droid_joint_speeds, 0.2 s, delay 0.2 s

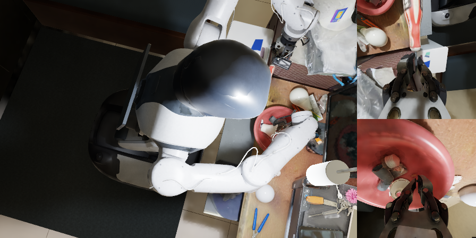R joints -2 -103 -19 -44 15 39 67, 451 77 48, 4 -2 -100, 33 -94 3, 4. L joints 99 42 -77 -110 58 -49 18, 307 376 209, -4 -25 -97, -99 17 0, 6. Camera 51 -291 1393, -7 24 -97, 97 26 0

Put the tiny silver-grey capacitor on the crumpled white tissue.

[0.42, 0.61, -0.02, -0.93, -0.15, -0.59, 0.05, 1.00, 0.00, 0.00, 0.00, 0.00, 0.00, 0.00, 0.00, 1.00]
